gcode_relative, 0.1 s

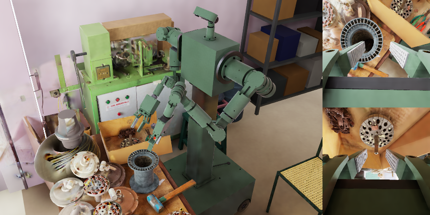R 454 -99 140, 70 12 -71, -17 98 -1, 48. L 513 189 236, 19 -28 -94, -90 -43 -5, 62. Camera 1213 1297 1374, -46 -68 -56, -83 56 0

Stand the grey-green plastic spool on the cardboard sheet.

M2
